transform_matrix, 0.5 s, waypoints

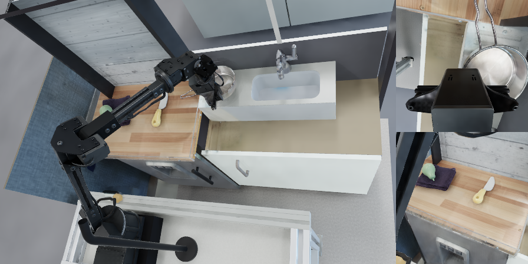R 336 -238 74, 2 0 -100, 99 16 1, 5. Camera -11 -501 700, 34 41 -85, 13 -91 -39
matrix: -0.157 0.987 0.016 0.336 0.988 0.157 -0.004 -0.238 -0.007 0.015 -1.000 0.074; gripper: 0.005

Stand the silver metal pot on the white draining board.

matrix: -0.156 0.988 0.000 0.337 0.988 0.156 0.003 -0.241 0.003 0.000 -1.000 0.045; gripper: 0.030
